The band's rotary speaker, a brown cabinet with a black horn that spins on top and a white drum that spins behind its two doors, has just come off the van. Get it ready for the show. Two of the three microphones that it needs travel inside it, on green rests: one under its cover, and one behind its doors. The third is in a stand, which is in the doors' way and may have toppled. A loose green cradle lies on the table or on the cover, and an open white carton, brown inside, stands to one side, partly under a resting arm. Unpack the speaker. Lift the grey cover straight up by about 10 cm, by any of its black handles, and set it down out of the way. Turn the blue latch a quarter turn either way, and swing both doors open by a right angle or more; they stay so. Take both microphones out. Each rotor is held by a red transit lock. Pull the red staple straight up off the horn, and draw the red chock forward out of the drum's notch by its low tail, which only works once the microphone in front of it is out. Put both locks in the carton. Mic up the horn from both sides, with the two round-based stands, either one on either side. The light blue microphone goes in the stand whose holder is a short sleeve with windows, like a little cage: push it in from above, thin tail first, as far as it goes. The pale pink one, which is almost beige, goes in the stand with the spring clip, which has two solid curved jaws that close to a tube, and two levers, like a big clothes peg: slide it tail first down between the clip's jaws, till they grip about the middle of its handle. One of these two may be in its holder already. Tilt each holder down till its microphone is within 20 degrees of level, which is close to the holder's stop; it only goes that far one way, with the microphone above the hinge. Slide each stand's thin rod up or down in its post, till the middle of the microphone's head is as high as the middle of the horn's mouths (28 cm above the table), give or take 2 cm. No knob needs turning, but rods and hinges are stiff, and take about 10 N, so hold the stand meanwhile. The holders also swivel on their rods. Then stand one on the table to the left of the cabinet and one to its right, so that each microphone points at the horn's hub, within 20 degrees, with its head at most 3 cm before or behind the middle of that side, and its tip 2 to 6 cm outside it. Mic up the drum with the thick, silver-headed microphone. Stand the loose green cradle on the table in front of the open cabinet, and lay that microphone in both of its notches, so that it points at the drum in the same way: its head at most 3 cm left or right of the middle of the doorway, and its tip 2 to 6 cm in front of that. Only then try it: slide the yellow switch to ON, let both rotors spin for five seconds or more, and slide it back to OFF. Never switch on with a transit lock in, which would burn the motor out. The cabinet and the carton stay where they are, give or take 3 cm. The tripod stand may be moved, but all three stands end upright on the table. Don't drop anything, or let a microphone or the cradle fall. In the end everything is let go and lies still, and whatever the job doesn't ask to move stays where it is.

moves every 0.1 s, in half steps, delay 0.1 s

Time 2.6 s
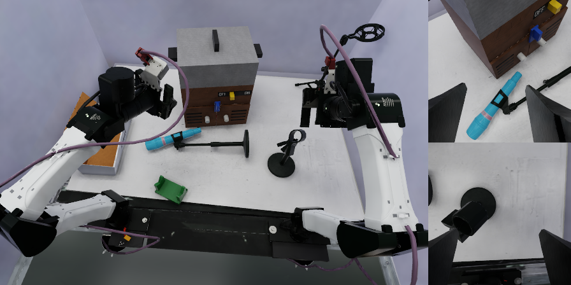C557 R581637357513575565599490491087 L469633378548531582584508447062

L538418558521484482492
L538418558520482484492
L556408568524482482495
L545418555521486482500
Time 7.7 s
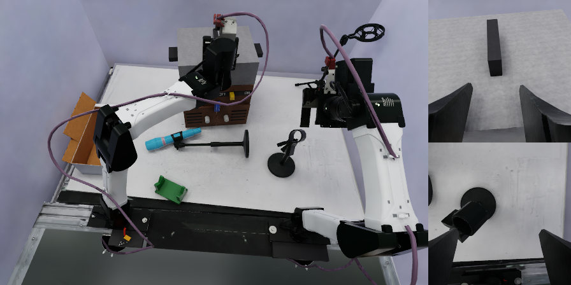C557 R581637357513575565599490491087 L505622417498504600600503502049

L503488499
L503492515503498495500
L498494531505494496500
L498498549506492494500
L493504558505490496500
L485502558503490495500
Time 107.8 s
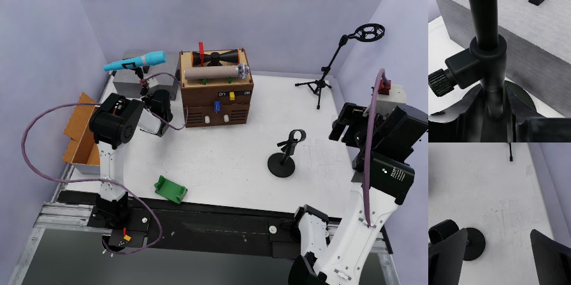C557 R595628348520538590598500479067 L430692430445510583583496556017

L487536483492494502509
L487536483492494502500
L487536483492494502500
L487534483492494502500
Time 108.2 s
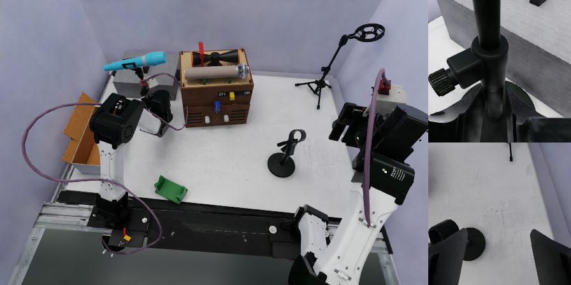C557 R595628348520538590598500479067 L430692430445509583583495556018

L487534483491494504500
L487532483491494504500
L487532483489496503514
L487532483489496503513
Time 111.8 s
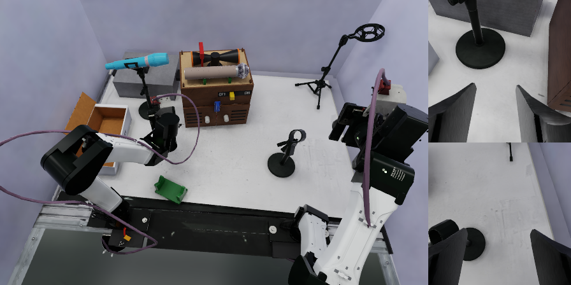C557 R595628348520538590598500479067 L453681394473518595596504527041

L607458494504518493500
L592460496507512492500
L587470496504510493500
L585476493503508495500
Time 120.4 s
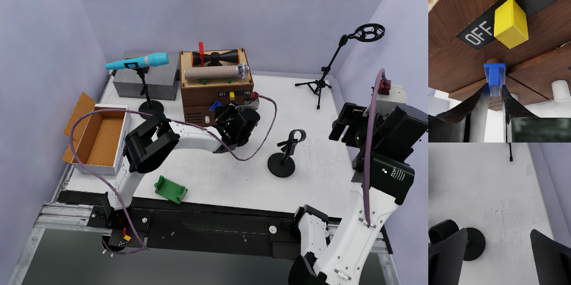C557 R595628348520538590598500479067 L508673401479512597573568508010

L489512512490500566491
L489510512489498568491
L487510511489498568491
L487508511489498568491
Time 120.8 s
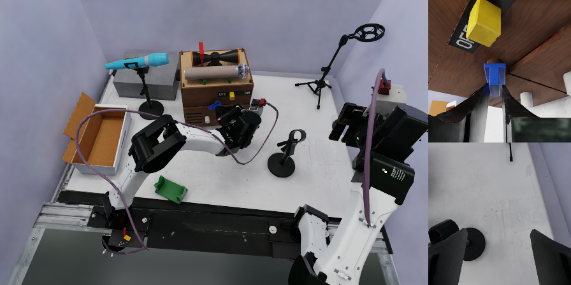C557 R595628348520538590598500479067 L509674401477508597553585505010

L487508511489498568491
L487506511489496568491
L487506511489496568491
L487504511492498562491
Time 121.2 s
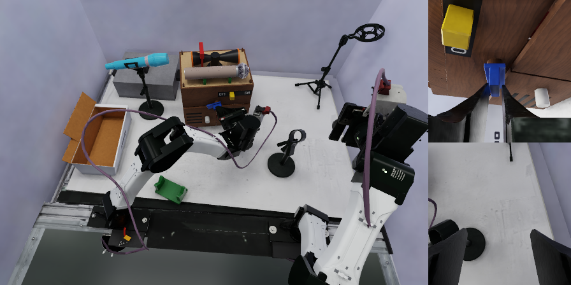C557 R595628348520538590598500479067 L509674401475505597527596502010

L487502511493498558491
L485502510494498543491
L485500510496498528491
L485500510497500517491
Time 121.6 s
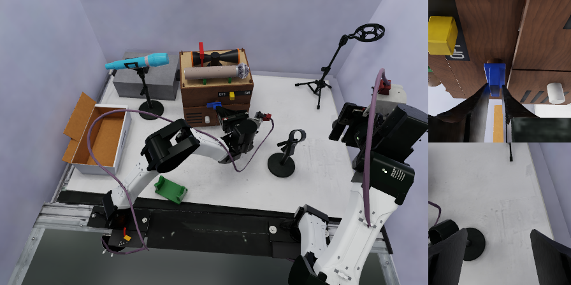C557 R595628348520538590598500479067 L509675401473501596505600500010

L485500510498500512491
L485500510499500511491
L485500510500500509491
L485500510498500508491
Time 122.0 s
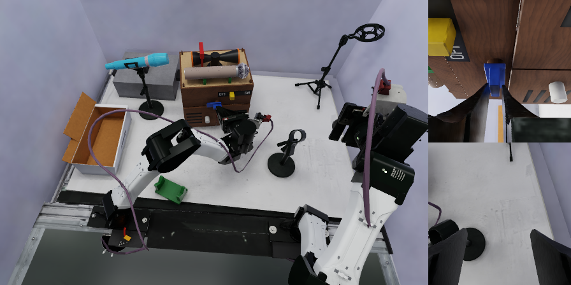C557 R595628348520538590598500479067 L509675401473501596502600500010

L485500510498500508491
L485500510499500506491
L485500510499498506491
L485500510499498506514
L485500510499498506509
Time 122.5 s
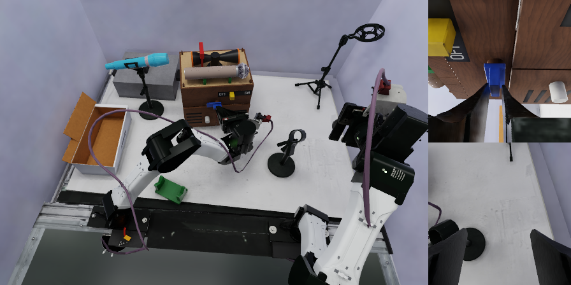C557 R595628348520538590598500479067 L509675401473501596501600500010

L485500510499500506508
L485502510499500506500
L489504508499500506500
L494504503496502507500
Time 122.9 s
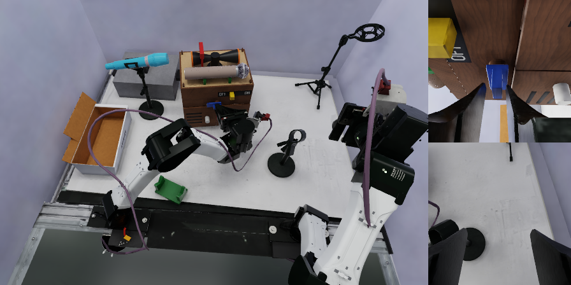C557 R595628348520538590598500479067 L508674402472500596501600500019

L495506502496502507500
L495508502496502507517
L495508502496502507517
L495508502496502507513
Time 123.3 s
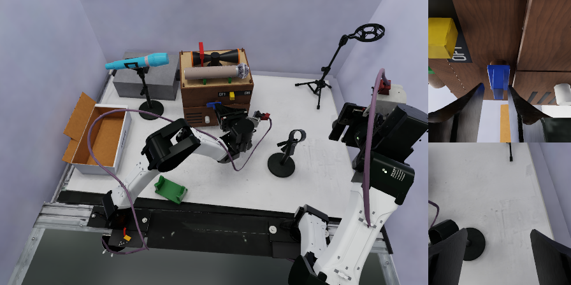C557 R595628348520538590598500479067 L507674402472500596501600501023

L495508502496502507500
L495508502496502507500
L496506503497502505500
L498502503
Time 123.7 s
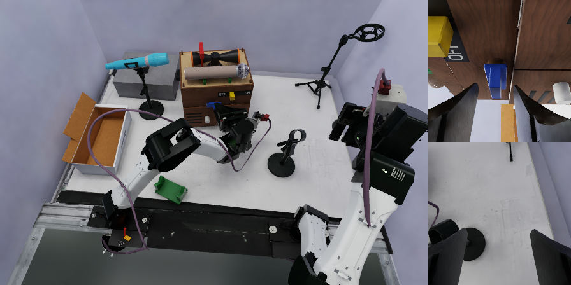C557 R595628348520538590598500479067 L507674402472500596500600500035

L501498503
L507496483
L513498464
L520500436502504492500
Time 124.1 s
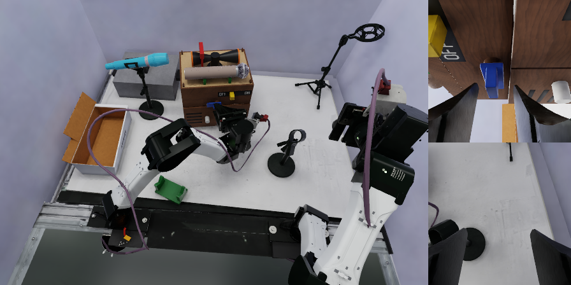C557 R595628348520538590598500479067 L506676402472501596498600499035

L523498414504506481500
L518496423509510464500
L506490448513510445500
L492490477513508436500
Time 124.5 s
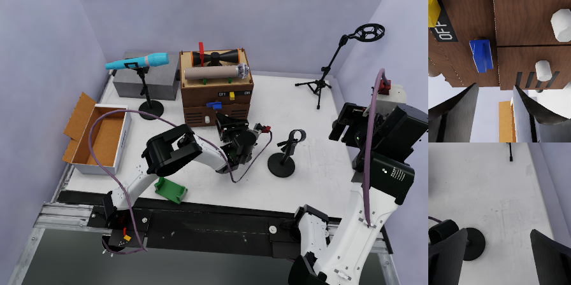C557 R595628348520538590598500479067 L509679392476502597501600498035

L486498492511508432500
L489506496508510433500
L492512498505512434500
L495514502503512433500
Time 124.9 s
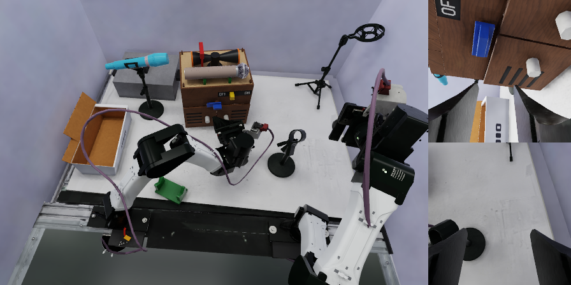C557 R595628348520538590598500479067 L507679389480504598529596502035

L495514502502510432500
L495514502499510433505
L495514502497508432505
L493514501496508434500
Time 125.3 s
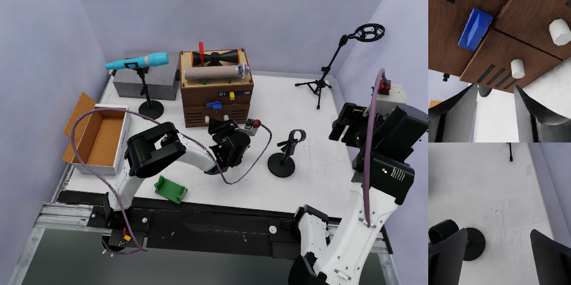C557 R595628348520538590598500479067 L505682389487508599555584500038

L494516499494506433500
L494518499493504434500
L497516498492502433500
L497516498489500434500
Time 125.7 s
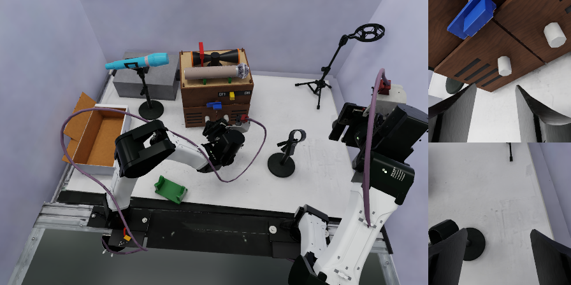C557 R595628348520538590598500479067 L503684389492514599574567497040

L495516497489500434500
L493516496486498435500
L493518496487496438500
L499512497490496453500
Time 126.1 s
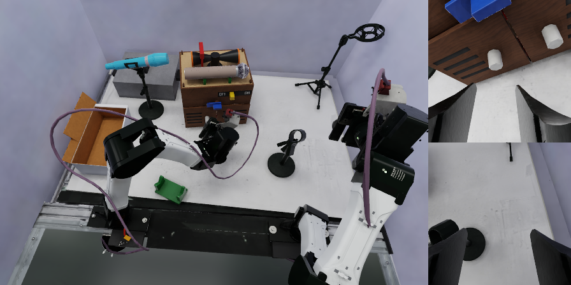C557 R595628348520538590598500479067 L501687389497522598592540494040

L500512496489496455500
L498512495487496454500
L496508495488496461500
L495506497489494459500
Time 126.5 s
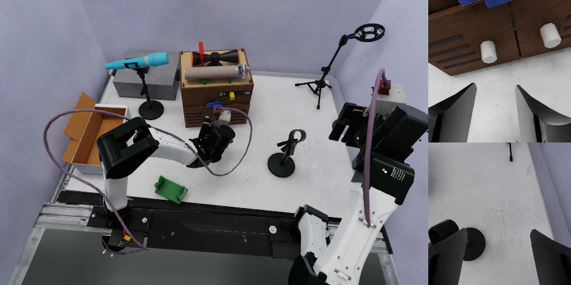C557 R595628348520538590598500479067 L500690389500528596598520495040

L497506498489492459500
L497508496491494467500
L497504496494496478500
L502498497498498487500
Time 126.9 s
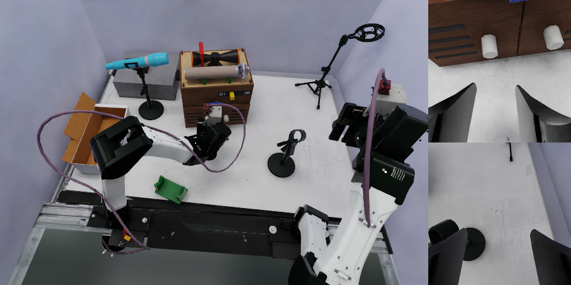C557 R595628348520538590598500479067 L499691389501533594600503497040

L502494497499498493500
L501492498
L501492498
L501490498
